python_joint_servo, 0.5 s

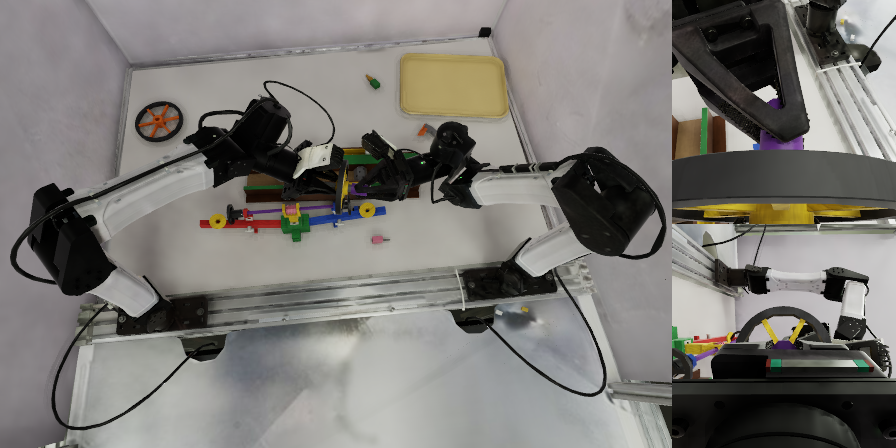R joints 39 88 33 54 -66 89, 171 -64 229, -26 97 -1, 1 1 100, 21. L joints -52 96 77 -27 42 36, 185 -10 227, -20 -81 -54, -97 25 -1, 26. Camera -145 5 885, 36 -2 -93, -9 -100 -2
right.servo_j([0.684, 1.536, 0.577, 0.944, -1.145, 1.559])
right.gripper.move(0.021)
left.servo_j([-0.900, 1.679, 1.339, -0.476, 0.739, 0.629])
left.gripper.move(0.026)

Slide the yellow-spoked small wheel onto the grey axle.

right.servo_j([0.685, 1.536, 0.578, 0.943, -1.146, 1.559])
right.gripper.move(0.000)
left.servo_j([-0.919, 1.697, 1.373, -0.472, 0.742, 0.616])
left.gripper.move(0.000)
